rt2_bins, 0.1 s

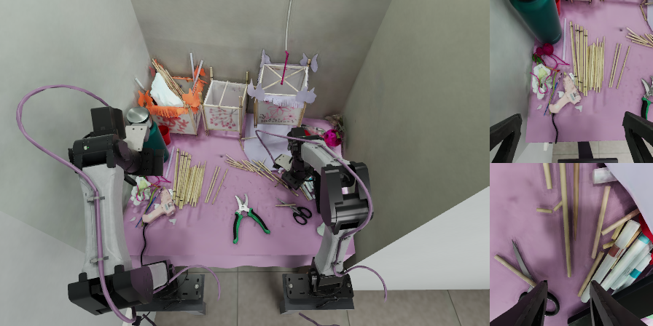R 340 -187 61, 1 -2 -100, 70 -71 2, 37. L 272 274 307, 45 0 -89, -2 -100 -1, 90. Camera -117 10 932, 53 -2 -85, -1 -100 1

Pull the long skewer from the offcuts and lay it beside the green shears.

0 128 128 128 127 128 128 147 128 128 128 128 128 128 0
